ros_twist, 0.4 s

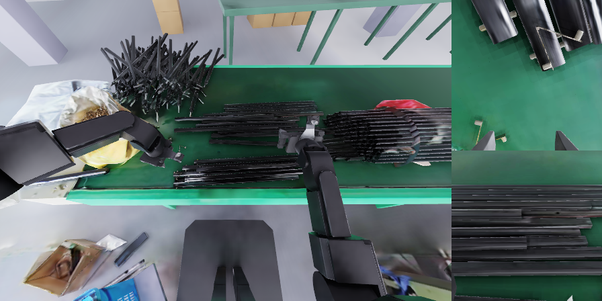R 560 -237 145, 92 -1 -38, 0 -100 3, 99. L 468 267 69, 0 0 -100, -95 32 0, 39. Base. Camera 220 25 586, 50 0 -87, 0 -100 0

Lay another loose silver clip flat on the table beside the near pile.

right_twist: {linear: {x: 0.000, y: 0.000, z: 0.000}, angular: {x: 0.00, y: 0.00, z: 0.00}}
right_gripper: {position: 0.099}
left_twist: {linear: {x: 0.094, y: 0.081, z: 0.004}, angular: {x: -0.02, y: -0.02, z: -0.61}}
left_gripper: {position: 0.040}
cmd_vel: {linear: {x: 0.000, y: 0.000}, angular: {z: 0.000}}
